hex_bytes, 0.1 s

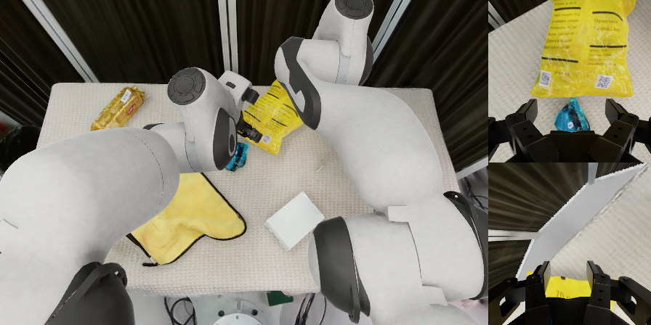R 196 748 558, -1 97 25, 70 18 -69, 45. L -5 750 390, 27 93 24, 81 -9 -58, 82. Camera 849, 0 93 37, 100 0 0

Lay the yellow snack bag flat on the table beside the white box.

7D281986D7F97EC8187907C07F58687F980381F088
